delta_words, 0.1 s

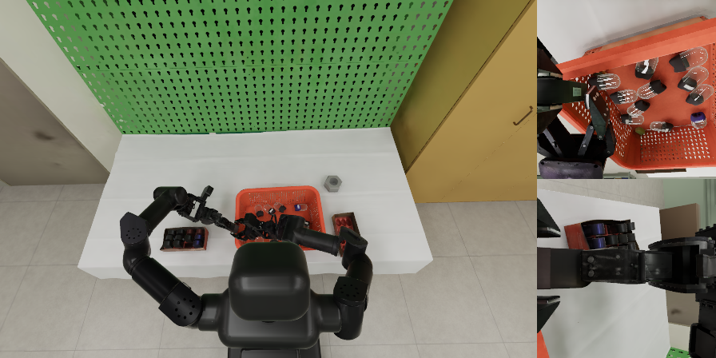R -191 1235 486, -87 44 22, 25 0 97, 53. L -229 1209 495, 73 66 -17, 64 -75 -16, 22. Camera 1403, -2 85 53, 100 2 0

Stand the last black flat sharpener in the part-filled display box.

R right 9 up 4 near 2 tipaway 0 open 1 L left 1 down 1 tipaway 0 close 22
